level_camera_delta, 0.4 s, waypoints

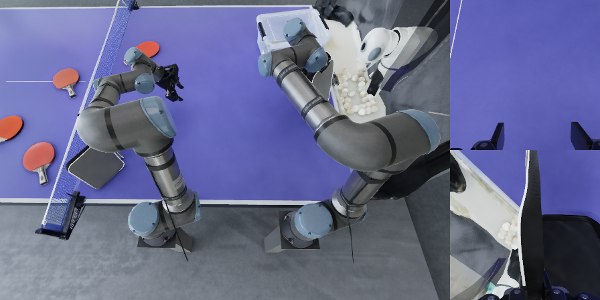R 410 773 799, 59 78 19, -63 30 71, 17. L -233 932 806, 47 87 11, -1 13 -99, 70. Camera 1094, -1 89 46, 100 1 0

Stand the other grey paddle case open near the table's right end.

R501512500505500504483 L500500500500500500501
